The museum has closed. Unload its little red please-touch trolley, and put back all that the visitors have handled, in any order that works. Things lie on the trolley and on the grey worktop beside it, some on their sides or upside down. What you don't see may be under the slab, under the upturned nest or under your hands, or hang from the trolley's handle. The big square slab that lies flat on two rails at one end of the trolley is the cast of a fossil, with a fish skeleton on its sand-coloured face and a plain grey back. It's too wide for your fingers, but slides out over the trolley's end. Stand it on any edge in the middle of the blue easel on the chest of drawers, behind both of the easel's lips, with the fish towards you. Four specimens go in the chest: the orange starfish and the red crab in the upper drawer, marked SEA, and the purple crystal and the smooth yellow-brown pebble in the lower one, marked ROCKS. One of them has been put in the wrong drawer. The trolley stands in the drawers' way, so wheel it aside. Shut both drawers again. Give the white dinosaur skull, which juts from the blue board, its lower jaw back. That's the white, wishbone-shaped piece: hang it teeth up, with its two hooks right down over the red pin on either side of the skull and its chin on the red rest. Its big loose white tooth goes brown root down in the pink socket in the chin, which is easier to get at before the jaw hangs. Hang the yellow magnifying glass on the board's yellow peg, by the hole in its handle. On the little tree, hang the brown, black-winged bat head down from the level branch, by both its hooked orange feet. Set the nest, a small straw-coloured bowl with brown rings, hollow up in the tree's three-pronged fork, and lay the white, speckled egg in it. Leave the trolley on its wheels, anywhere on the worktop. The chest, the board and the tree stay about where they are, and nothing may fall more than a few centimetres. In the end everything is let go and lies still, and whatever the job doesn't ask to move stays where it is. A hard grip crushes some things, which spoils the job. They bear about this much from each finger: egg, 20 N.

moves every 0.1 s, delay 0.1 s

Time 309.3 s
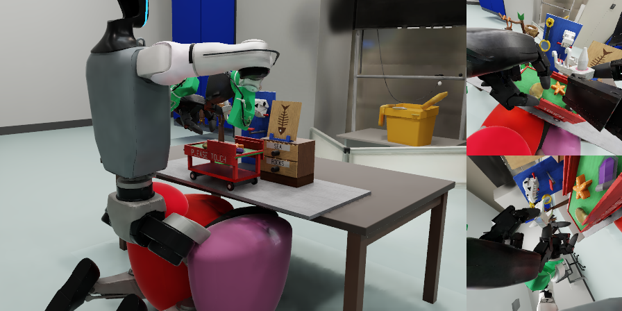C512 R495532546519549585403525507025e509498474 L478547549540585466419516444026e422507579

hold
L502506497
L505511496
L506513496
L506510499
L505508499
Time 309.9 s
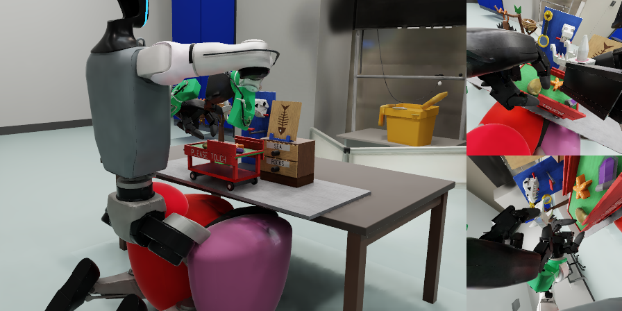C512 R495532546519549585403525507025e509498474 L479550547540585465418516445025e424510578

L504507499
L504507499
L504507499
L503505500e500511497
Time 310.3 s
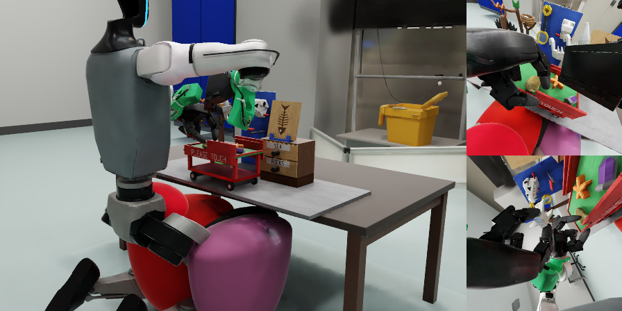C512 R495532546519549585403525507025e509498474 L481553546540585466418516445025e426512577

L502503500e499509498
L503499502
L503498501501500499483
L503499501500499500483
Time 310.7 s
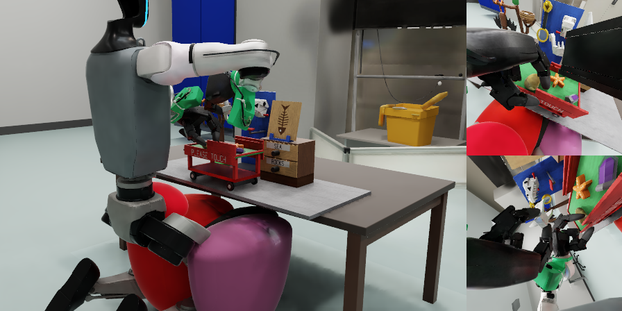C512 R495532546519549585403525507025e509498474 L481555546540585466419515444025e426515577

L503499501500499500483
L501500500500500500492
hold
hold
